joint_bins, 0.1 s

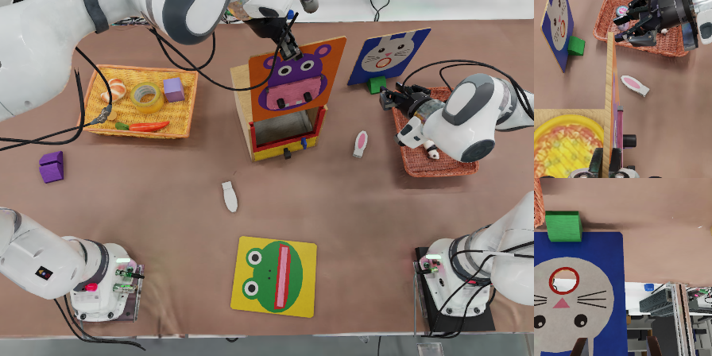R joints 54 -19 -37 -155 -156 157 -29, 480 -342 247, 84 23 -50, -27 96 0, 44. L joints -31 3 -22 -97 -13 128 27, 396 -40 490, 13 -49 -86, -96 -27 1, 5. Camera -98 23 1034, 35 0 -94, -1 -100 -1

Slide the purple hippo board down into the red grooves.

128 128 128 128 128 128 128 135 128 127 128 126 127 129 129 0
